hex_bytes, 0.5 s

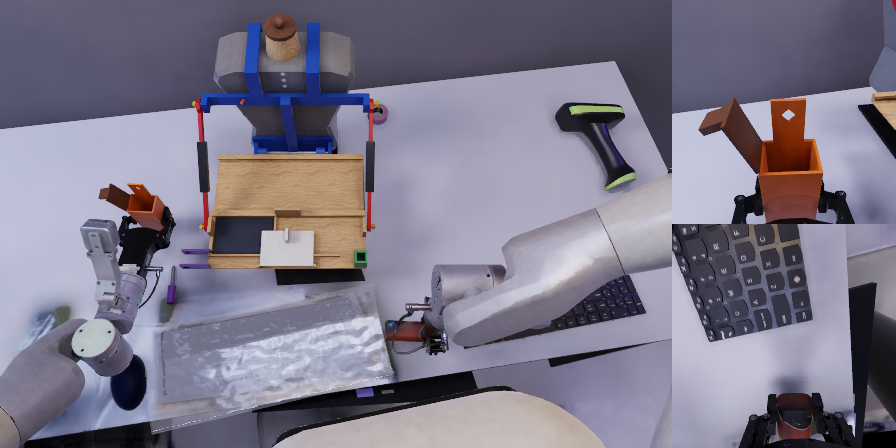R 158 797 140, 0 100 -2, -1 -2 -100, 34. L -338 775 345, 3 25 97, 100 1 -3, 46. Camera 848, 0 92 39, 100 0 0

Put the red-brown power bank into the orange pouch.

6A08A362F5DB7F8AE6FFFA428915B76E49D1A26FE8
